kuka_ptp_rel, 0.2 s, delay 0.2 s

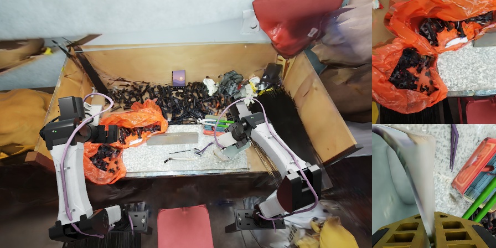R joints 18 91 77 -63 -3 -100, 313 -184 153, 21 12 -97, 85 46 24, 3. L joints 12 76 98 -84 5 12, 269 338 309, 46 1 -89, -1 -100 -2, 94. Camera -88 29 972, 51 -1 -86, -2 -100 0

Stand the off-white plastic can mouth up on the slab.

R: PTP_REL {A1 0.06, A2 0.07, A3 0.13, A4 -0.07, A5 0.01, A6 0.05}
R: GRIP(0.0)
